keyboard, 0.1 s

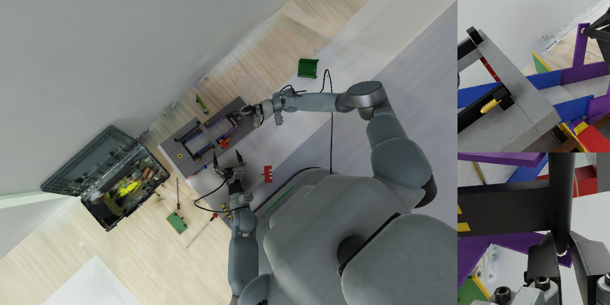R 0 1110 236, -98 7 -19, -10 -99 12, 11. L -13 1019 67, -26 28 93, 91 39 13, 100. Camera 1283, 0 100 6, 100 0 0

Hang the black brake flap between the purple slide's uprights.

R> x11 L> x1
